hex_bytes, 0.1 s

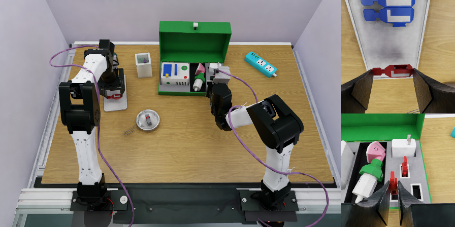R 186 863 649, 3 14 99, 100 2 -3, 11. L -243 902 610, -2 98 19, 99 -1 14, 61. Camera 947, 0 87 49, 100 0 0

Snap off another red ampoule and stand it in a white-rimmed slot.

7BE8028067F77EC7F9FFF806800847800800800C1D
